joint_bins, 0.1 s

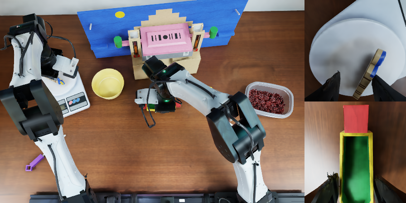R joints 36 125 92 -54 -3 -55, 335 10 20, 1 7 -100, 100 5 1, 38. L joints 16 136 122 -74 -4 117, 447 397 71, 0 7 -100, -99 16 1, 43. Camera 29 38 895, 35 1 -94, -1 -100 -1

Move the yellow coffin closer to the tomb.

128 128 128 128 128 128 0 128 128 128 128 128 128 114
